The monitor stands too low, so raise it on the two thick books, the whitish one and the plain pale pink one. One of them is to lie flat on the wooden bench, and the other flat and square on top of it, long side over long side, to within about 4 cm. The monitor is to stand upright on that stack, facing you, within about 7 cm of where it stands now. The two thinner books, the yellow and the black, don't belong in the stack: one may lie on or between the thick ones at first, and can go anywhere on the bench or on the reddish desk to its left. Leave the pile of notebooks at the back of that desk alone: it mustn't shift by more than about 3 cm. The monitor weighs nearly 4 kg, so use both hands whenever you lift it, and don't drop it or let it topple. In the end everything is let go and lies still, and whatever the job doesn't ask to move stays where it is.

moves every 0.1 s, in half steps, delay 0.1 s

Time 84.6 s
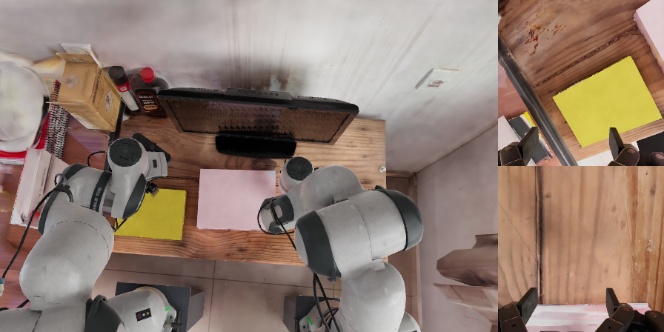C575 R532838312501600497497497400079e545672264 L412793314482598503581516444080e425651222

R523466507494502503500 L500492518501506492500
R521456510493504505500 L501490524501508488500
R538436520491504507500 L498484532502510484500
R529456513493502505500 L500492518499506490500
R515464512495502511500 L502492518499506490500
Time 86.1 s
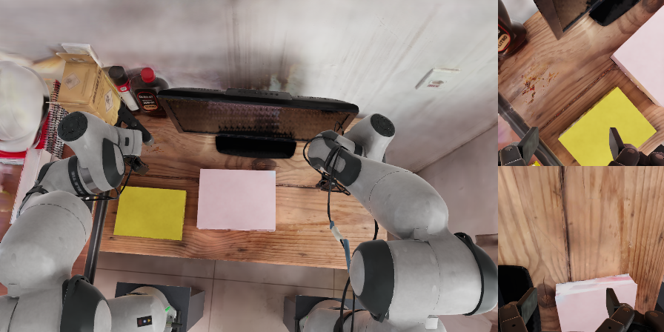C575 R552805324471595490490486401079e564659246 L414784331513599509568498427080e419651228

R537460510500502514500 L499494522501508490500
R527470509503502512500 L503494523505508491500
R533470508504504515500 L505492525505512489500
R559452511506504519500 L504490533506514483500
R542466507503502512500 L501496522503508488500
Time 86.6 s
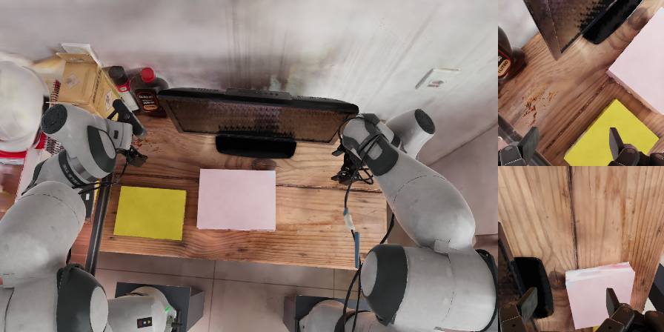C575 R563794327457590494489487401079e568657242 L415781337525596511561493421080e417651232

R531472508505500513500 L503496523505508489500
R537470510506500515500 L507494525505514489500
R565456513508504521500 L506492535506516485500
R545474507504502515500 L501496524503508490500
R526480523507500513500 L503496523505508489500
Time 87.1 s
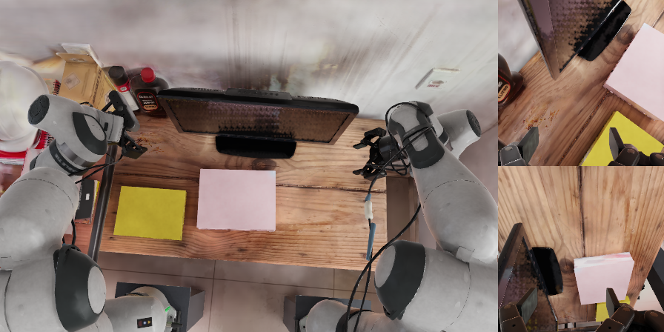C575 R575784330444583499488491401079e573658241 L416779343537592512551491415080e416653238

R524476539508500515500 L507494525508514487500
R545460547510500521500 L506492535508516483500
R535478524504500515500 L501498522503510490500
R512490538507500513500 L504496521505510489500
R495488558510498515500 L507494525508514487500
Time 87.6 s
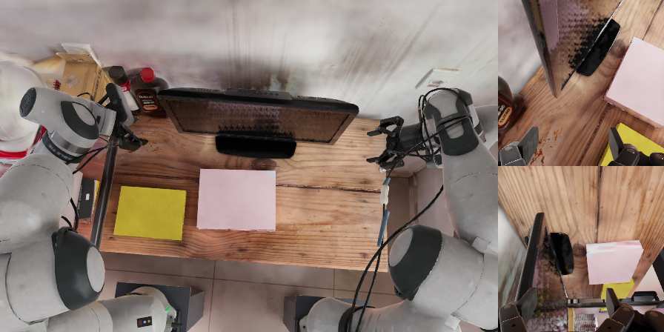C575 R582778338433574505489497401079e580662246 L418778349548587512541490409080e414654244

R506482575512498519500 L506496535508516483500
R511492544505500513500 L501500524503510490500
R499496540507500513500 L504498521505510491500
R484494553510498517500 L507494523508516487500
R486496573512498521500 L508496533508518483500
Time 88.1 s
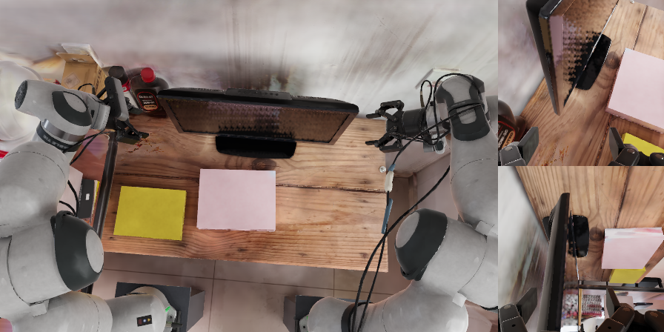C575 R581775352424564510491504401079e585668253 L421776355558580511529492405080e412657251

R499504546507498513500 L501502526505510491500
R502498514 L509498529508514487500
R502492496 L518492536512524481500
R503498494 L506498533508516485500
R502506496 L503504530508514487500
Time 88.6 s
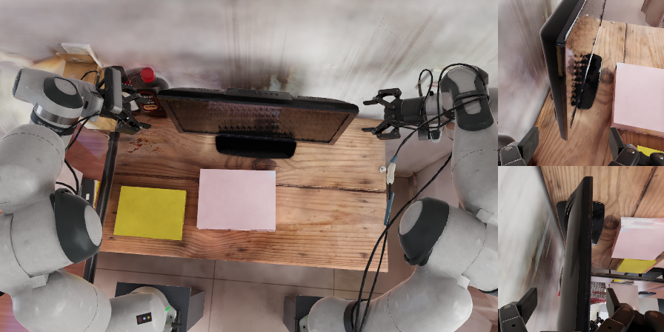C575 R579774360419557512491508401079e589674259 L424775362570571507513496401080e408662260

L513494524510518487500
L513496532508518485500
L501506522505510493500
L503502512505508494500
L505496511505508494500
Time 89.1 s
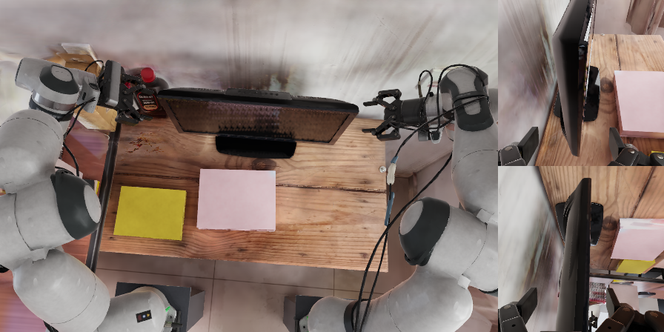C575 R580775360419557512491508401079e589674259 L426775368577564502500502400080e405669269

L504498517503510492500
L502504516505508493500
L502502514505508493500
L505500513505508493500
L503502512503508494500
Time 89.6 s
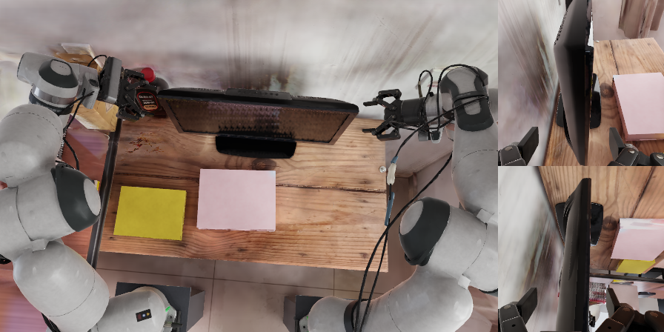C575 R580775360419557512491508401079e590674259 L428774371581559498493507400080e403672273

L499504508
L496502502
L496500500
L496500500
hold
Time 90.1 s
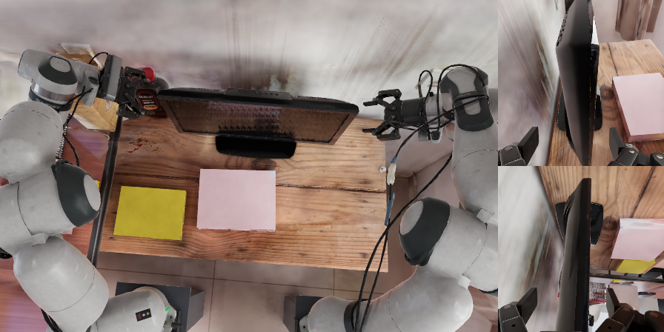C575 R580775360419557512491508401079e589674259 L428774372582557497491508401080e402674275

hold
hold
R482500500500500500487 L518500498500500500486
R464500502500500500487 L537500496500500500486
R449500504500500500489 L547502493500498500490
R451498503 L545502493
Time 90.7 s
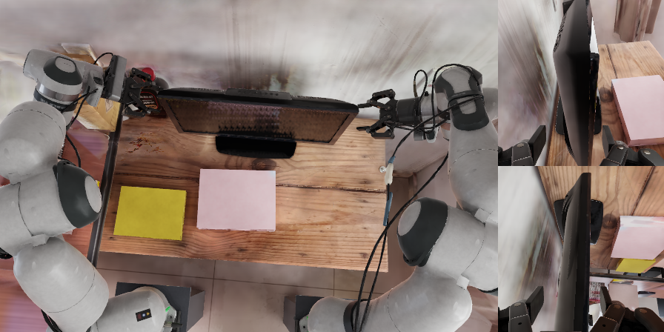C575 R575775360419557511492508401067e588673259 L433774372582557496490507401066e403674274

R458496501 L541500493
R458498501 L543500495
R474498501500500500460 L527500497500498500460
R490498499500500500460 L506500499500498500460
R504498498500500500460 L494500499500498500460
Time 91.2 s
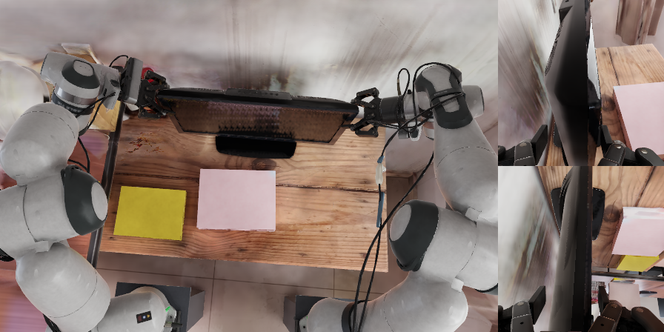C575 R566775361419557511492507401058e584671258 L442775370582557497491507401058e407671273

R502498498502500500460 L498498500500500500460
R498498500502500500460 L504500502502500500460
R497498508502502500464 L504500504502500500461
R497500506502502500464 L504500504502500500461
R497500506502500500464 L504500502502500500461
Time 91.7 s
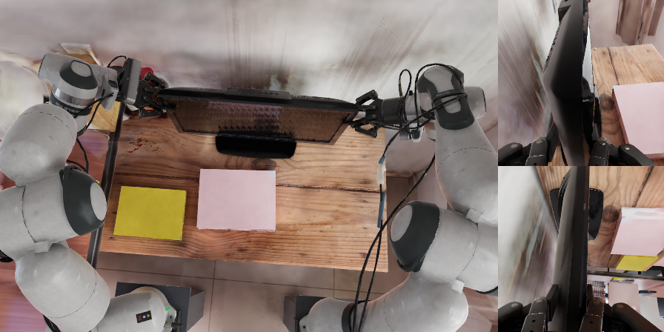C575 R566775360419557511492507401035e585671258 L441775370582557497491507401039e406671272

R497500506 L504500502
R497500506 L504500502
R497500506 L504500502
R497500506 L504500502
R497496506 L504496502
R497492506 L504492502
R497484506 L504486502
R498478504 L504478500
R498468502 L504468500
R498456500 L502458498
R496444498 L502446496
